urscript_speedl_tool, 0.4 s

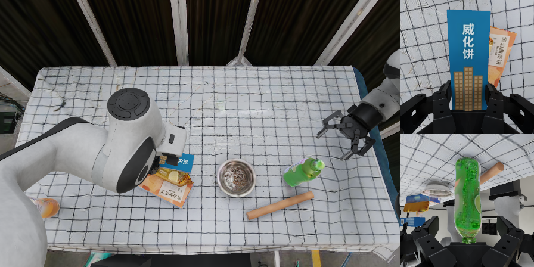R 411 695 225, -69 43 -58, 65 0 -76, 85. L -114 675 187, -1 100 0, -19 0 -98, 46. Camera 852, 1 93 36, 100 -1 0

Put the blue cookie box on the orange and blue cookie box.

speedl(in_tool([0.000, 0.000, 0.000, 0.00, 0.00, 0.00]), a=5) # right
rq_move(0) # right
speedl(in_tool([-0.011, 0.177, 0.025, -0.01, 0.00, 0.58]), a=5) # left
rq_move(119) # left
